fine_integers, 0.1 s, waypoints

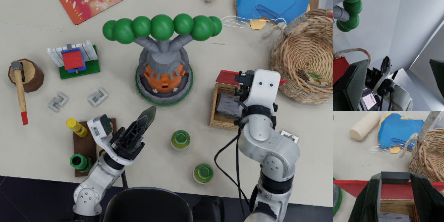R 372 -183 173, 90 -8 -43, -9 -100 0, 30. L 259 36 220, 69 -52 50, -50 15 85, 68. Camera 96 -14 917, 24 2 -97, 7 -100 0
37165,-18303,17268,26155,-1238,16434,2986,25882,3591,21989,10246,4013,9957,6797

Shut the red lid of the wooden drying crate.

33226,-17909,16334,26252,-1179,16460,2567,25952,3575,21946,10263,4049,9954,6880
